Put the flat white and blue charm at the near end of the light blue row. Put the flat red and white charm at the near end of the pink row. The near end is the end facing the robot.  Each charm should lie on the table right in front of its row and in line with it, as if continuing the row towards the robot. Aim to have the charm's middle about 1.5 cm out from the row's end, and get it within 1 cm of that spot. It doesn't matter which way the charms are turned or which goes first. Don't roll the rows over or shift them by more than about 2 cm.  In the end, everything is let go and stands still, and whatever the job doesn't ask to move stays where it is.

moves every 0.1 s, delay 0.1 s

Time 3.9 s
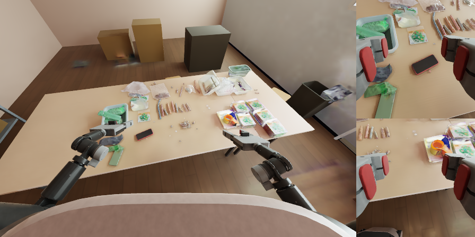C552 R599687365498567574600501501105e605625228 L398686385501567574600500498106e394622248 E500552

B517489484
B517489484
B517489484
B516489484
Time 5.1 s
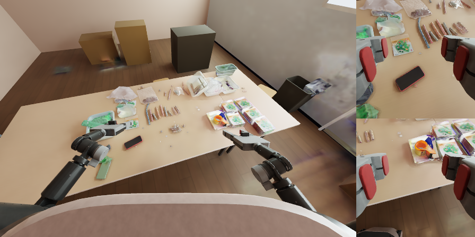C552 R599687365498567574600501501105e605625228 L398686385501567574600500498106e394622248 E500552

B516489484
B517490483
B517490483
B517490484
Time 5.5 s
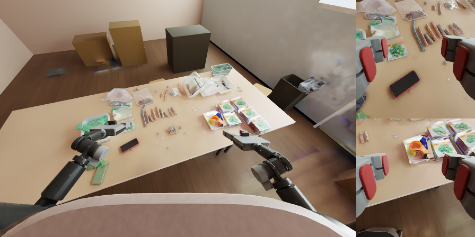C552 R599687365498567574600501501105e605625228 L398686385501567574600500498106e394622248 E500552

B517489484
B516489484
B516489484
B517489484
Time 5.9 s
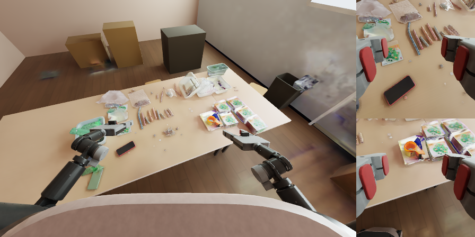C552 R599687365498567574600501501105e605625228 L398686385501567574600500498106e394622248 E500552

B517489484
B517489484
B517489483
B517489484
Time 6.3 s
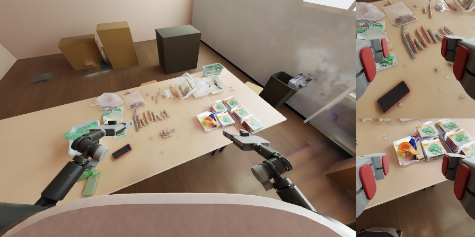C552 R599687365498567574600501501105e605625228 L398686385501567574600500498106e394622248 E500552

B517489484
B517489484
B516489484
B516490483
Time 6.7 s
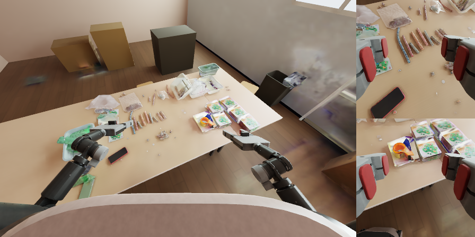C552 R599687365498567574600501501105e605625228 L398686385501567574600500498106e394622248 E500552

B516490484
B517490484
B517489484
B517489484
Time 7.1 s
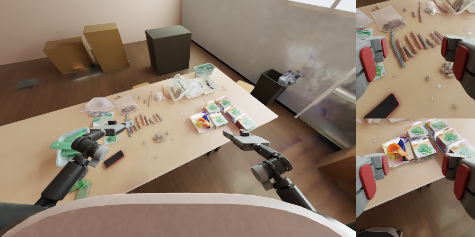C552 R599687365498567574600501501105e605625228 L398686385501567574600500498106e394622248 E500552

B517489483
B517489484
B517489484
B517489484
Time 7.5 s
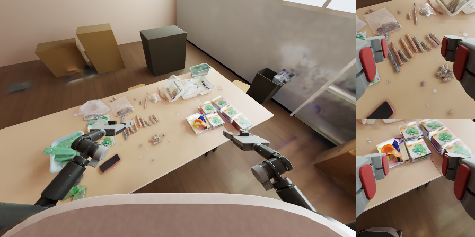C552 R599687365498567574600501501105e605625228 L398686385501567574600500498106e394622248 E500552

B516490484
B516490484
B516490484
B517489484
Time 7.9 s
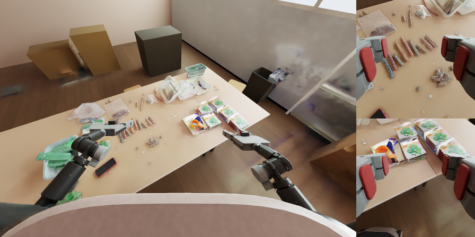C552 R599687365498567574600501501105e605625228 L398686385501567574600500498106e394622249 E500552

B517489484
B517489483
B517489484
B517490484
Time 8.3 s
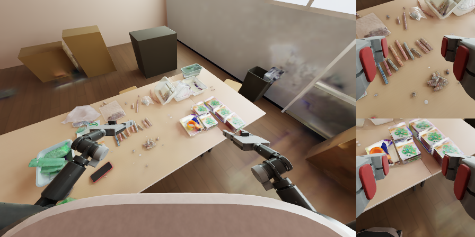C552 R599687365498567574600501501105e605625228 L398686385501567574600500498106e394622248 E500552

B517490484
B517490484
B517489483
B517489484
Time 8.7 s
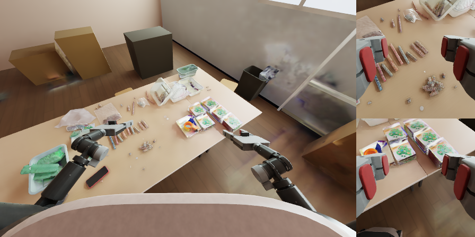C552 R599687365498567574600501501105e605625228 L398686385501567574600500498106e394622248 E500552

B517489484
B517489484
B516490484
B516490483
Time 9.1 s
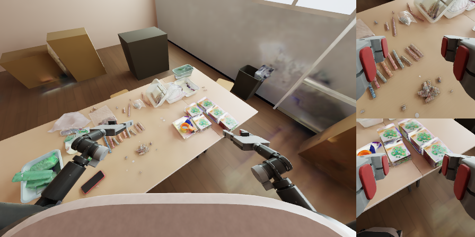C552 R599687365498567574600501501105e605625228 L398686385501567574600500498106e394622248 E500552

B516490483
B517490484
B517489484
B517489484
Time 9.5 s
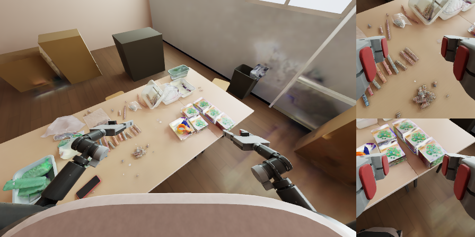C552 R599687365498567574600501501105e605625228 L398686385501567574600500498106e394622248 E500552

B517489484
B517489484
B517490484
B517490484
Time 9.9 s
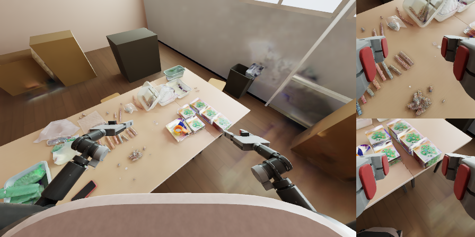C552 R599687365498567574600501501105e605625228 L398686385501567574600500498106e394622248 E500552

B517490484
B517490484
B517490484
B517489484
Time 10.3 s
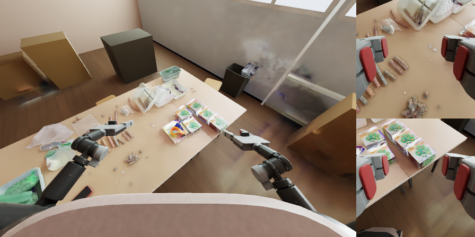C552 R599687365498567574600501501105e605625228 L398686385501567574600500498106e394622248 E500552

B517489483
B517489484
B517490484
B517490484
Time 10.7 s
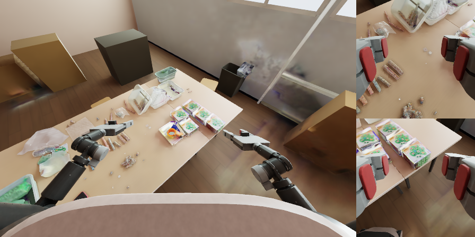C552 R599687365498567574600501501105e605625228 L398686385501567574600500498106e394622248 E500552

B517490484
B517490484
B517490484
B517490484
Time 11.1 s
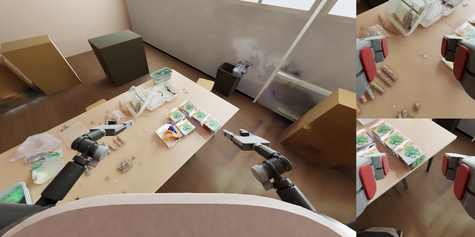C552 R599687365498567574600501501105e605625228 L398686385501567574600500498106e394622248 E500552

B516489483
B516489484
B517489484
B517490484
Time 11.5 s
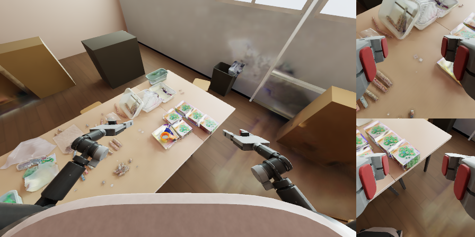C552 R599687365498567574600501501105e605625228 L398686385501567574600500498106e394622249 E500552

B517490484
B517490483
B517490484
B517490484
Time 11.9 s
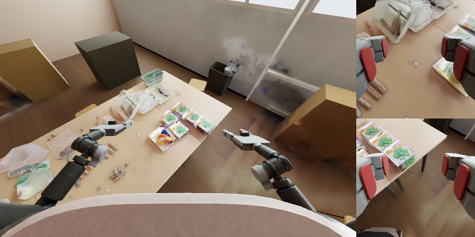C552 R599687365498567574600501501105e605625228 L398686385501567574600500498106e394622248 E500552

B517490484
B517490484
B513492488
B508495492
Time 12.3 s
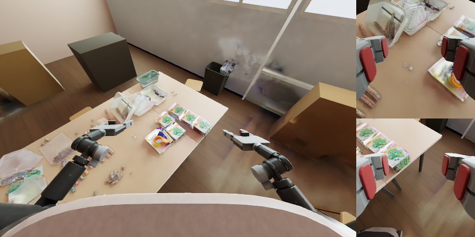C552 R599687365498567574600501501105e605625228 L398686385501567574600500498106e393622247 E500552

B504498495
hold
hold
hold
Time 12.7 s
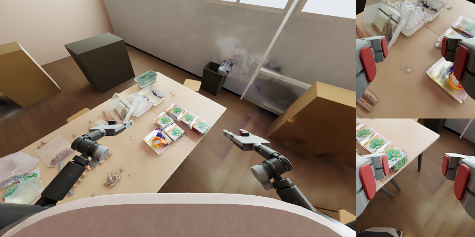C552 R599687365498567574600501501105e605625228 L398686385501567574600500498106e393622248 E500552

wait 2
L496506496499499501500e498500498
L486522484496498503500e494501494
L473542467492497506500e489502488
L459559449488495509500e484501482
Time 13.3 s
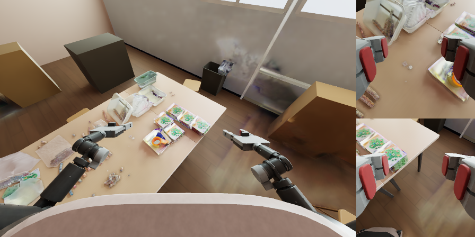C552 R599687365498567574600501501105e605625228 L393694379496571570600504501106e391623245 E500552

L446570432485495512500e479500477
L434573417484495515500e475499473
L425571404484495517500e472496470
L419563394484496519500e471493468
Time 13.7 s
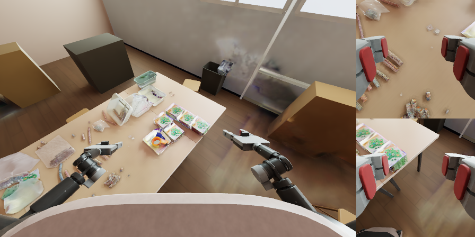C552 R599687365498567574600501501105e605625228 L366724345475582552597525507106e381622235 E500552

L415551389484499521500e470490469
L415538389485501521500e470486470
L418525391486503520500e470483472
L423513397487506518500e471481474
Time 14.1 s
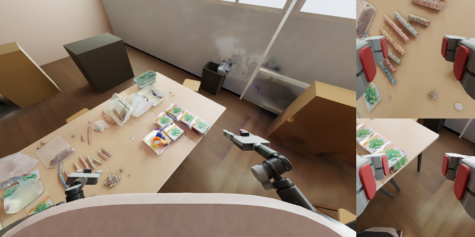C552 R599687365498567574600501501105e605625228 L330741299450580534585553500106e369617223 E500552

L430503406488509516500e473480477
L438496417489510514500e476480481
L447492428491510511500e479481486
L457490440492509509500e482483489
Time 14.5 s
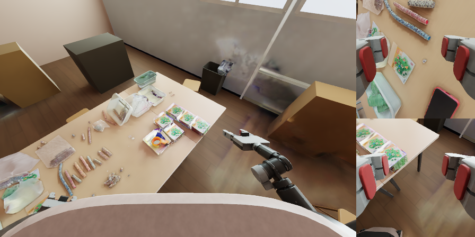C552 R599687365498567574600501501105e605625228 L304740264439573530571567481106e359609215 E500552

L467490452492508506500e487486492
L477492466494506504500e490489494
L486495481497504502500e495494498
L495499493e498498499
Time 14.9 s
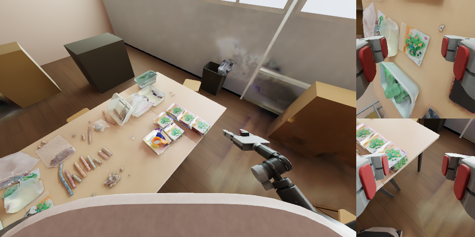C552 R599687365498567574600501501105e605625228 L293737249437571530564570469106e354604212 E500552

L499500498
hold
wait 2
L500506501500500500495
L500512503500500500495
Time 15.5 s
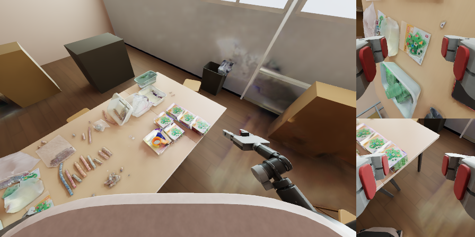C552 R599687365498567574600501501105e605625228 L292737249436571530564570469096e355605213 E500552

L501514504500500501495
L501509503500500501495
L502510503500500500495
L501512503500500500495
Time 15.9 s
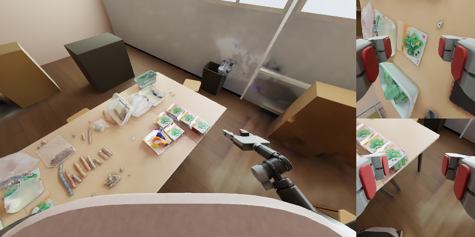C552 R599687365498567574600501501105e605625228 L292742250436571530563571469046e359610216 E500552

L501512504500500500495
L501511503500500500495
L500509503500500500495
L501509504500501500495
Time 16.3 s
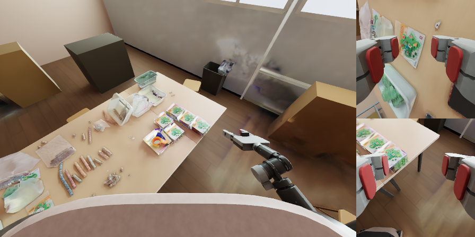C552 R599687365498567574600501501105e605625228 L293747250436571529564571469022e364614222 E500552

L501508504500501500495
L501507503500500500495
L501507502500500500496
L501507503500501500495
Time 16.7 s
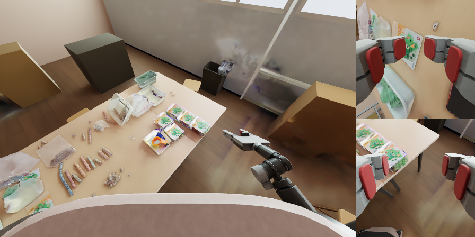C552 R599687365498567574600501501105e605625228 L292750250436571529564571469007e369618228 E500552

L501504504500501500508
L501505501500500500495e512508509
L500505501500500500507e515508511
L502505503
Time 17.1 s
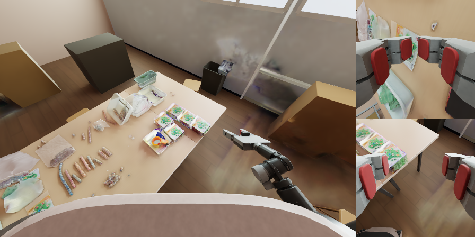C552 R600687365499567574600501501105e605625228 L293751251436571530564570469012e374621232 E500552

L501504502
L501505501500500500505
L500505501
L501504501
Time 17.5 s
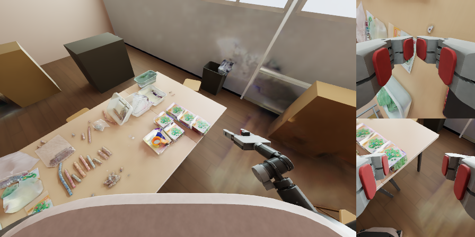C552 R600686365499567574600501500105e605625228 L294751252437571530564570469013e375621233 E500552

L500503500
L500503501
L500504501
L500504501
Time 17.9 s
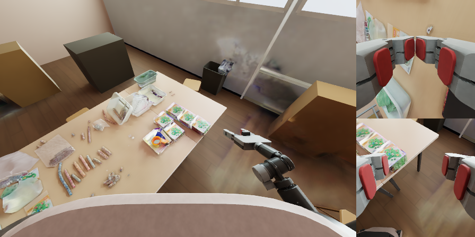C552 R600685365499567574600501500105e605625228 L294752253437571530564570469013e376622233 E500552

L500503501
L501504501
L500504501
L500503501
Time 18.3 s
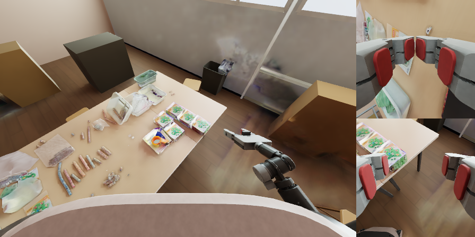C552 R600684365499567574600501500105e606624228 L294752253436571530564570469012e376622233 E500552

hold
hold
hold
hold
hold
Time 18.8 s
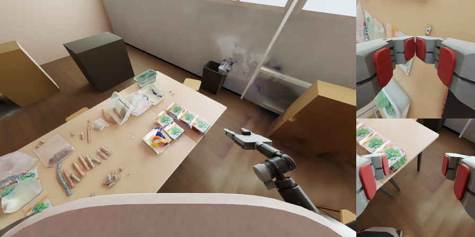C552 R600684365499567574600501500105e606625229 L294751253436571530564570469013e376622233 E500552

hold
L499504503
L498507507
L499508508
L499507508
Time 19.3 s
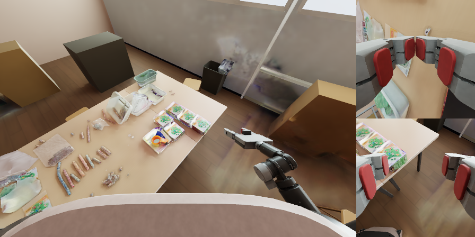C552 R600682365499567574600501500105e606625229 L293752255436571530564570469013e376622234 E500552

L499507507
L499506506
R500498500 L498505503
R500498500 L497505501
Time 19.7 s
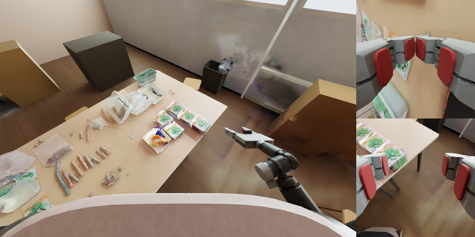C552 R600680365499567574600501500105e606625230 L293752257436571530564570469013e376622235 E500552

R500498501 L496505501
L497505501
R500498500 L498505501
R500498499 L498505501
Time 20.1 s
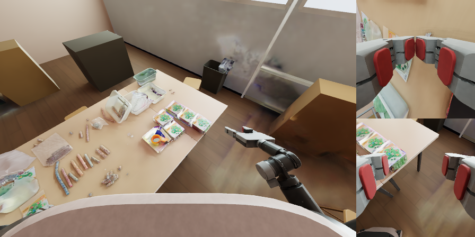C552 R600677365499567574600501500105e606625230 L291751257436571530564570469013e375621236 E500552

R500498500 L498504501
L498503501
L498503501
L499503500
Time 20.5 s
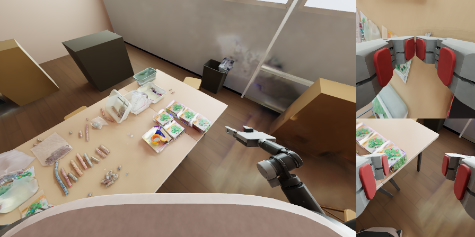C552 R600676365499567574600501500105e607625231 L290751257436571529564570469013e375621236 E500552

L499502500
L498503501
L498503501
L499503500
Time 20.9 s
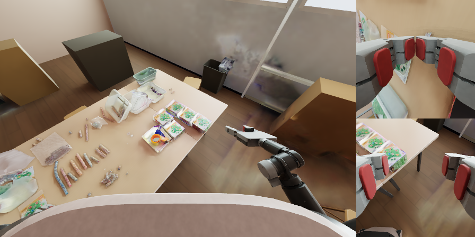C552 R600675365499567574600501500105e607625231 L290750257436571530564570469013e374621236 E500552

L498503500
L499503501
L500502501
L500503500
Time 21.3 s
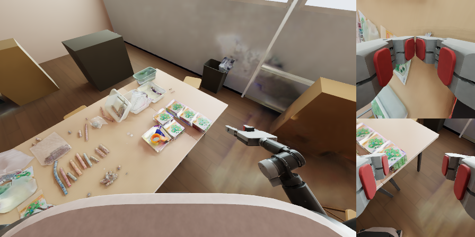C552 R600674365499567574600501500105e607625232 L289750258436571530564570469013e374621236 E500552

L500504500
L500503500
hold
hold
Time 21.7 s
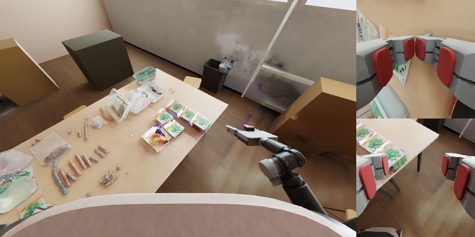C552 R600673365499567574600501500105e607625232 L289750258436571529564570469013e374621236 E500552

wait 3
L500502500
L500503500
L500504500
L500503500
L500504500
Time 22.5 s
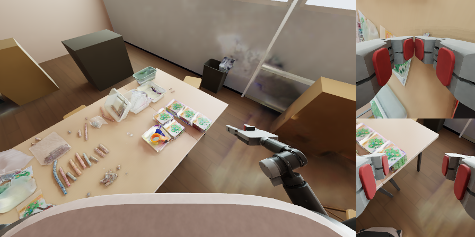C552 R600672365499567574600501500105e607625232 L288750258436571530564571470013e374621236 E500552

L500504500
L500503499
hold
hold
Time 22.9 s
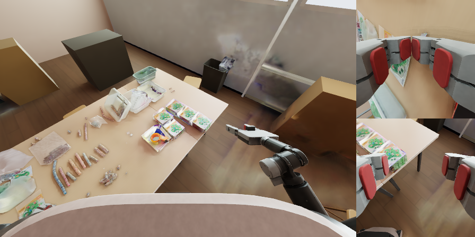C552 R600671365499567574600501500105e607625233 L288750258436571530564571469012e374621236 E500552

hold
hold
hold
L501502501
L502503501
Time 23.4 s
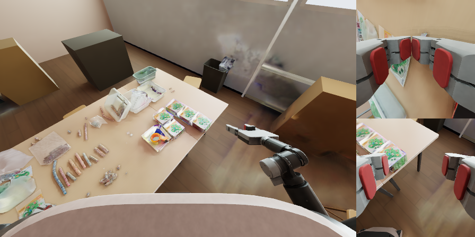C552 R600671365499567574600501500105e607625233 L288750258436571530564571470012e374621236 E500552

L507503502500501500500
L512502504500503500500
L515501504500503500500
L509501502
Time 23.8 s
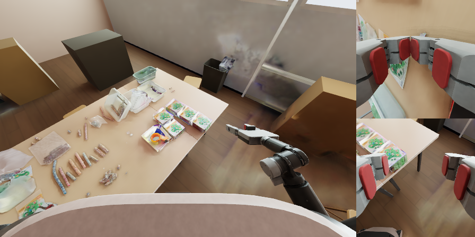C552 R600670365499567574600501501105e607625233 L292750260436570532562571468012e375621236 E500552

L509500502500502499500
L512500504500503500500e496496497
L514500505499503500500e497496497
L510500502
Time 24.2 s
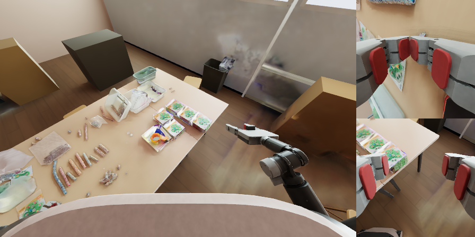C552 R599671366498567574600501501105e607625233 L296751261437570534561571465012e375621235 E500552

L511500504500503499500
L513500505500504500500
L513499505500504500500
L510500504
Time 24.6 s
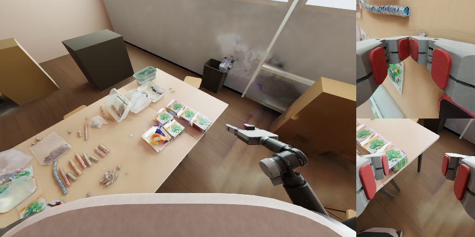C552 R599671366499567574600501501105e607625233 L301751264439570537559571462012e374621233 E500552

L509500504500503500500
L511500506500505500500e498499488
L514500507500506500500e497498487
L510500506500504500500e496498487
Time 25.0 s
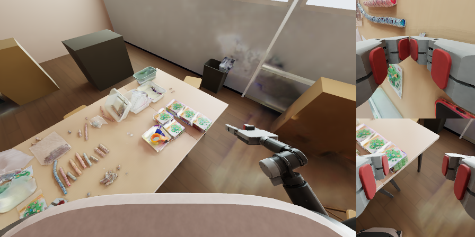C552 R599671366499567574600501501105e607625233 L306751266442570541557571459012e372620231 E500552

L509500507500504499500e495497489
L510499509499506500500e495497489
L511499509500506500500e497499492
L508499507500505500500e498500495
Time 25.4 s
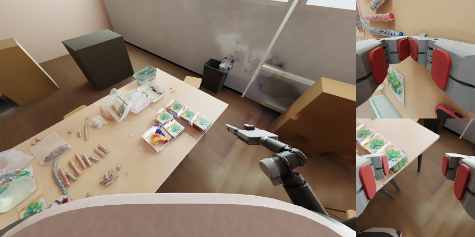C552 R599671366499567574600501501105e607625233 L310751269445571545554571454012e372620230 E500552

L507500508499506500500e497499496
L505500509500505500500e497500498
L505500508500505500500e498500499
L508500508500506500500e497499496
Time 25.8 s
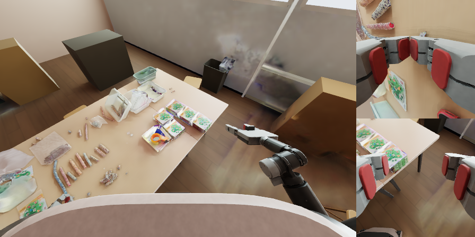C552 R599671366499567574600501501105e607625233 L312751272449571548550571450012e372620231 E500552

L505499507500504500500e497499495
L506500507499504500500e496498495
L503500505e497499496
L502500504500502500500
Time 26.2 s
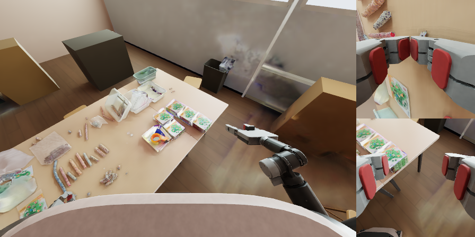C552 R599671366499567574600501501105e607625233 L314751275451571550548570448012e372620232 E500552

L502500505e501501500
L502500505500503500500e501501501
L502500505
L502500505500503500500
